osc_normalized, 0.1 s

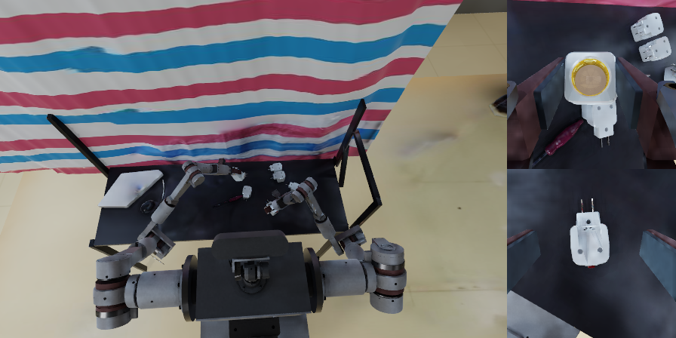R 382 -122 91, 30 18 -94, 52 -86 0, 77. L 539 52 128, 30 -53 -79, -25 -85 47, 37. Camera -92 0 1314, 48 -3 -88, -6 -100 0

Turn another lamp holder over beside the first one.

[0.000, 0.000, 0.000, 0.000, 0.000, 0.000, -1.00, -0.074, -0.112, 0.164, -0.177, -0.079, -0.112, 1.00]
